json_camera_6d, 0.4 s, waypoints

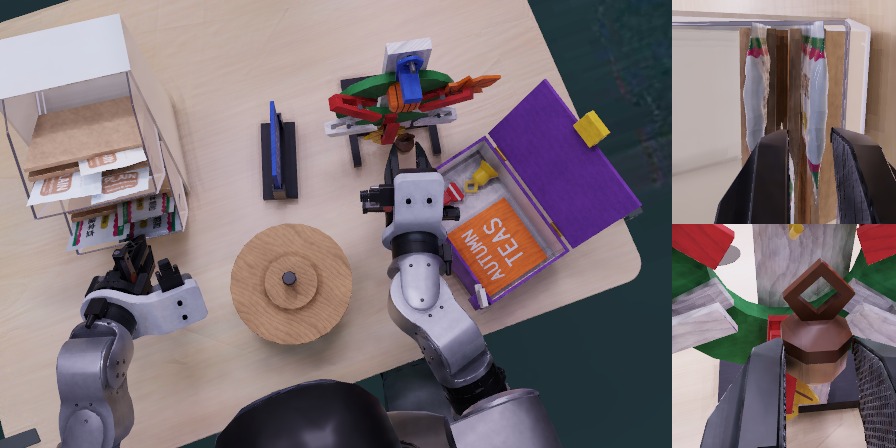R 76 -79 863, -3 -90 43, 100 -4 0, 19. L -208 27 867, 9 -63 77, 15 77 62, 12. Camera 968, 0 -20 -98
{"right": {"position": [0.076, -0.079, 0.863], "rotation": [-0.013, -0.430, -0.903, 0.999, -0.035, 0.003], "gripper": 0.019}, "left": {"position": [-0.208, 0.027, 0.867], "rotation": [0.984, -0.058, -0.169, 0.152, 0.771, 0.619], "gripper": 0.012}}

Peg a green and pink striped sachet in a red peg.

{"right": {"position": [0.114, -0.040, 0.858], "rotation": [-0.062, -0.451, -0.891, 0.982, -0.185, 0.025], "gripper": 0.006}, "left": {"position": [-0.206, 0.015, 0.886], "rotation": [0.984, -0.056, -0.167, 0.148, 0.776, 0.613], "gripper": 0.011}}
